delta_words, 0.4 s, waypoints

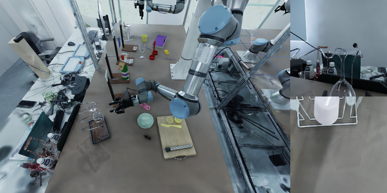R -42 762 1958, -4 100 5, -25 -6 97, 88. L -241 804 483, -96 14 -26, -26 1 97, 61. Camera 996, 2 80 59, 100 -2 0

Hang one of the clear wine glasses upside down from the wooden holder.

L left 107 down 11 near 33 tipnear 2 tipleft 8 close 21
